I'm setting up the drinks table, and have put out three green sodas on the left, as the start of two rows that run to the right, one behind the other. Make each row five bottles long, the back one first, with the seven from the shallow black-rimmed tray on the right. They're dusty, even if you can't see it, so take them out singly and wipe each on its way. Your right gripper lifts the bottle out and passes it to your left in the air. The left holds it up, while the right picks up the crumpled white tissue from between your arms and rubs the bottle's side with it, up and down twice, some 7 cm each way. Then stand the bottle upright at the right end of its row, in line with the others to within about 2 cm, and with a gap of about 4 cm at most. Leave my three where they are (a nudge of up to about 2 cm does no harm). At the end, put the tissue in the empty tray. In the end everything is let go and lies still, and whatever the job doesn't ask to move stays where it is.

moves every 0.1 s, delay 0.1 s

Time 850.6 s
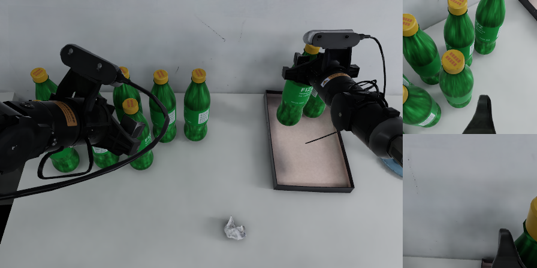C556 R559620381491538592600500510036 L477606329538572558584499445053

R444443439518484504490 L514477474502508498500
R446441440519484505490 L514477473502508498500
R447439440520482506490 L513477472501509498500
R448439441520481506490 L512477472501509498500
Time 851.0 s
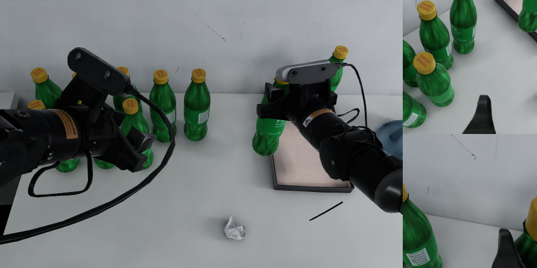C556 R539619356472539588595501530036 L483600320544572554577499437053

R448442440519480507490 L510478471502509499500
R447445439517479508490 L511479470501509498500
R447447438516478509490 L510479469501509498500
R447448438515477509490 L508478469501509498500
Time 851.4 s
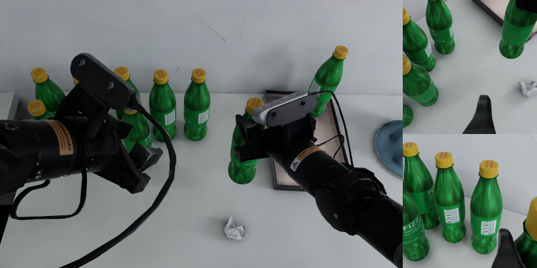C556 R524616338455537581587501549036 L486595312549572550572499431053

R448449438515476511490 L506478469501509498500
R449450438514476512490 L505479469502509498500
R450450440513476513490 L503480469502509498500
R451450441512476513490 L502480470501509498500
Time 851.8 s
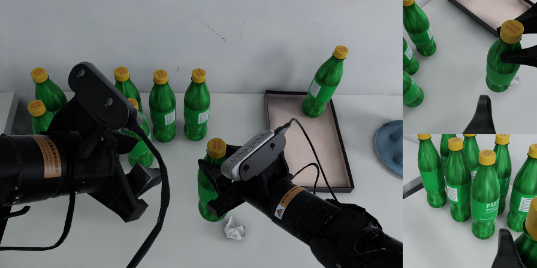C556 R508615316434536565570501571036 L489590302554571545564499424053

R462450455511482514490 L501483476501507498500
R473450468511487515490 L500486482501505499500
R485450486511494515490 L499490489501503499500
R492450496511498515490 L499492493
